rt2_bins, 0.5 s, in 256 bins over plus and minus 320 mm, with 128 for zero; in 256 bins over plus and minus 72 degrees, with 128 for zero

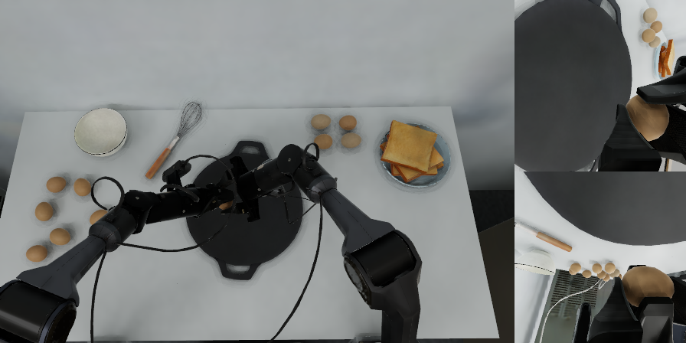R 340 35 118, -11 73 -68, -95 -27 -14, 50. L 342 38 118, 30 -70 -65, 7 -66 75, 41. Camera 67 -48 985, 36 1 -93, -2 -100 -1

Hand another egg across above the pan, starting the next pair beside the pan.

0 128 128 128 128 128 128 140 128 128 128 128 128 127 104
